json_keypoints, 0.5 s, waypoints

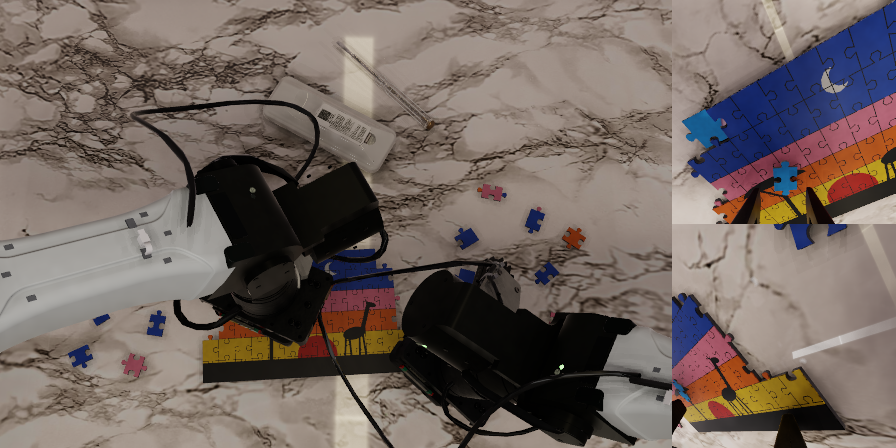R 150 -84 17, 19 44 -88, -53 -71 -46, 0. L 189 42 24, -4 -5 -100, -40 -91 6, 28. Camera -2 -4 859, 32 -1 -95, 2 -100 2
{"right": {"points": [127.8, -136.4, 122.2, 155.5, -77.0, 21.2, 145.0, -91.2, 11.9]}, "left": {"points": [193.7, 47.8, 144.2, 179.6, 19.7, 26.0, 199.0, 63.7, 23.0]}}

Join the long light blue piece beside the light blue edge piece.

{"right": {"points": [131.1, -141.1, 117.5, 161.5, -85.7, 15.0, 150.4, -99.7, 6.0]}, "left": {"points": [194.7, 43.7, 146.4, 182.2, 15.5, 28.0, 201.3, 59.1, 25.2]}}
